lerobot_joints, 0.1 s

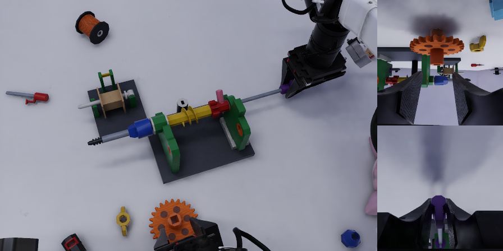R joints 4 135 115 -70 3 76, 446 -243 44, 0 -6 -100, -95 -32 2, 18. L joints -86 115 81 -66 -28 72, 139 -9 81, 47 18 -87, -35 94 1, 43. Camera 3 12 706, 47 -5 -88, -1 -100 5
{"right_j1.pos": 4.4, "right_j2.pos": 135.4, "right_j3.pos": 115.4, "right_j4.pos": -70.4, "right_j5.pos": 3.1, "right_j6.pos": 76.0, "right_grip.pos": 20, "left_j1.pos": -85.5, "left_j2.pos": 115.0, "left_j3.pos": 81.4, "left_j4.pos": -65.9, "left_j5.pos": -28.3, "left_j6.pos": 71.9, "left_grip.pos": 49}

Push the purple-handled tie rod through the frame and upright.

{"right_j1.pos": 5.8, "right_j2.pos": 134.6, "right_j3.pos": 113.9, "right_j4.pos": -69.8, "right_j5.pos": 2.3, "right_j6.pos": 77.5, "right_grip.pos": 0, "left_j1.pos": -85.5, "left_j2.pos": 115.0, "left_j3.pos": 81.4, "left_j4.pos": -65.9, "left_j5.pos": -28.3, "left_j6.pos": 71.9, "left_grip.pos": 50}
